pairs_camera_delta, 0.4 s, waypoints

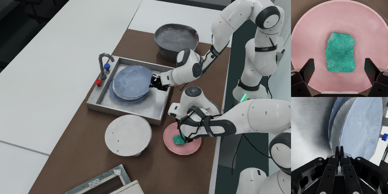R 35 -65 1469, -63 19 76, -68 -61 -41, 4. L 192 195 1300, -1 63 77, -34 -73 60, 82. Camera 1192, 0 -63 -77

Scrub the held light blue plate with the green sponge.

R: position x=-3 y=+1 z=+0 rotation rx=+0.2 ry=+0.1 rz=+0.1 grip=-4 | L: position x=+2 y=-3 z=+1 rotation rx=+0.1 ry=+0.4 rz=-0.6 grip=+1
